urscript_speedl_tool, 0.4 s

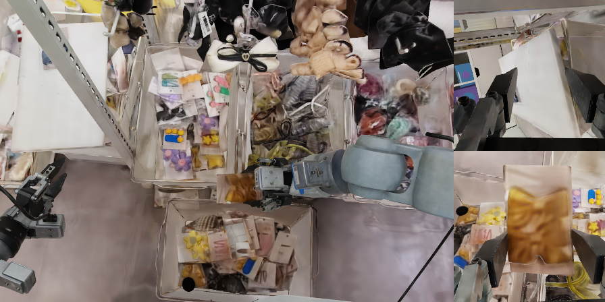R 39 847 222, -64 76 9, -9 -19 98, 60. L -327 792 244, 30 45 84, -20 89 -41, 46. Camera 1082, 0 94 34, 100 0 0

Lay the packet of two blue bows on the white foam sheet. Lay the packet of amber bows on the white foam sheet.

speedl(in_tool([0.000, 0.000, 0.000, 0.00, 0.00, 0.00]), a=5) # right
rq_move(207) # right
speedl(in_tool([0.262, 0.022, 0.020, 0.30, 0.36, 0.46]), a=5) # left
rq_move(140) # left
